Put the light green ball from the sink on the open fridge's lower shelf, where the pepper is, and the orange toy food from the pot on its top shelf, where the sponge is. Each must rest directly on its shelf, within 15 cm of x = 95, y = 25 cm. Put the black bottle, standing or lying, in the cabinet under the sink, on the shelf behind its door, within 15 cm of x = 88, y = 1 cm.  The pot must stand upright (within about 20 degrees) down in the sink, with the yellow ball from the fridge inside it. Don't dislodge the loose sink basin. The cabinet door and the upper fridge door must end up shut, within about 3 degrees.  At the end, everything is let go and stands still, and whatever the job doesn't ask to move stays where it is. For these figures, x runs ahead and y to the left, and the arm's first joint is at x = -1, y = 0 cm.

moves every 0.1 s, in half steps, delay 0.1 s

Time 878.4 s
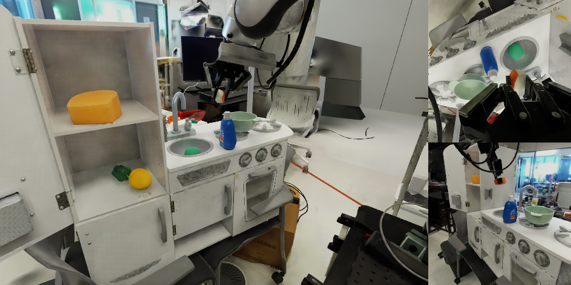C523 R501539424475590535404480482030e601456321

R479464426505508509490
R475464424505508509490
R472462426506510510490
R463462419509512511490
R471466433507508508490
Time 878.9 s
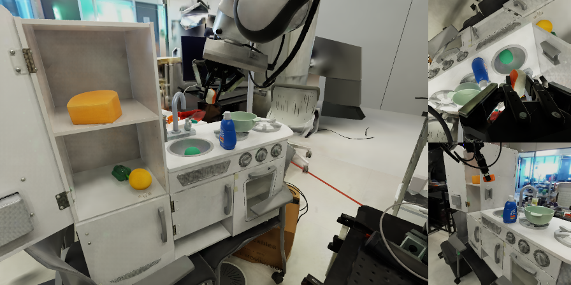C523 R494536411473588539404475490030e603454316

R466468432506508510490
R458468434506510510490
R450468429507514512490
R460470442508510509490
R451472446508510509490
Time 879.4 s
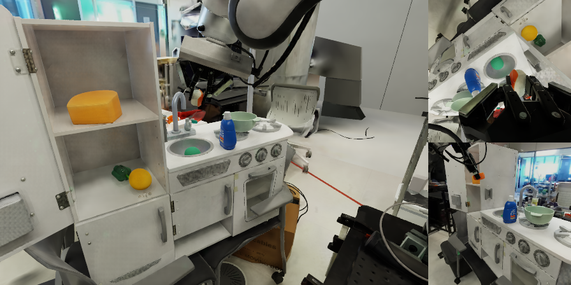C523 R485535399471586542405470497030e602453312

R443474452509512511490
R429474452507514512490
R439476464508510509490
R427480472510510508490
R420482476511512510490
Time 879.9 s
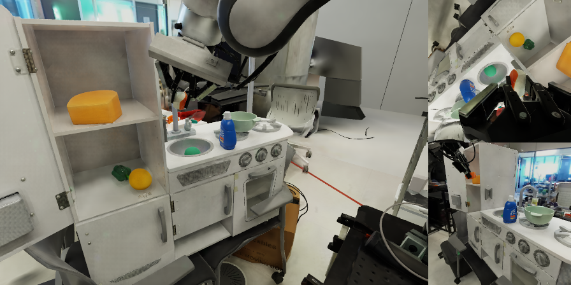C523 R476534389470584545407464504030e598455309

R407482474511514510490
R423482481510510508490
R416486497510510505490
R412488513510512505490
R419486521510512505490
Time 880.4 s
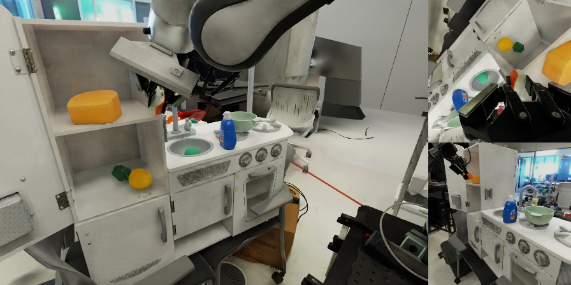C523 R463535385468581549410458511030e590460308

R422494540509508504490
R427498553507504500490
R440496552
R447494555
R452494548
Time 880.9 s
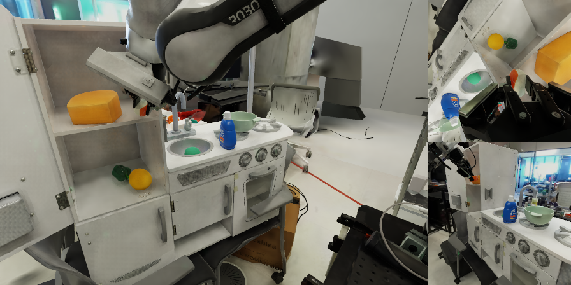C523 R454539393469579553411456514030e580468310

R455492541
R459490532
R463490524501494497490
R469490519501494497490
R472490515501494497490
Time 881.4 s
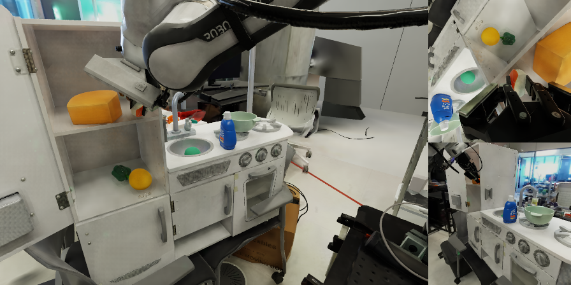C523 R449541400470578554411456514030e575475314

R476486507501494497490
R478488506499494498490
R480488505499494498490
R481494507499494498490
R483494506500494496490
